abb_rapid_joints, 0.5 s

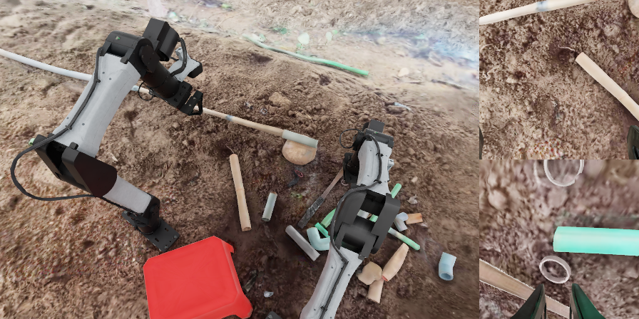R joints 12 141 128 -66 2 73, 512 -161 417, 18 0 -98, -86 -49 -16, 19. L joints 13 77 96 -84 7 10, 272 308 669, 44 -2 -90, 2 -100 3, 98. Camera -76 -145 1186, 45 35 -82, 61 -80 0
T_ROB_R: MoveAbsJ [12.4,141.1,127.5,-65.8,2.3,72.6], vmax, fine, tool0;
T_ROB_R: g_MoveTo 19.1;
T_ROB_L: MoveAbsJ [13.4,76.9,96.3,-84.1,6.7,10.2], vmax, fine, tool0;
T_ROB_L: g_MoveTo 98.2;

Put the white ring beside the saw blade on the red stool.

T_ROB_R: MoveAbsJ [12.4,145.7,128.3,-65.8,2.0,72.1], vmax, fine, tool0;
T_ROB_R: g_MoveTo 18.2;
